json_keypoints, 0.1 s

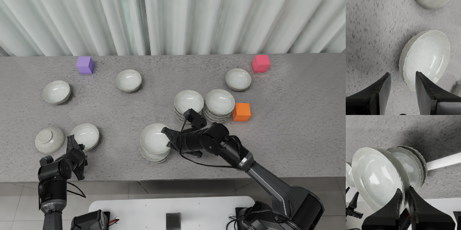R 234 -1 144, 21 48 -85, -38 -77 -52, 9. L 238 334 72, 52 9 -85, 84 15 53, 32. Camera 0 5 850, 44 -2 -90, -3 -100 0
{"right": {"points": [209.3, -58.2, 246.0, 239.7, 10.0, 151.0, 229.0, -11.9, 136.2]}, "left": {"points": [175.4, 323.1, 174.0, 259.3, 337.9, 85.6, 216.1, 330.1, 58.4]}}

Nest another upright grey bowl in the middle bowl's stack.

{"right": {"points": [203.9, -51.4, 234.9, 233.7, 15.8, 139.5, 226.9, 0.4, 128.7]}, "left": {"points": [175.4, 323.1, 174.0, 259.4, 338.0, 85.7, 216.0, 330.1, 58.3]}}
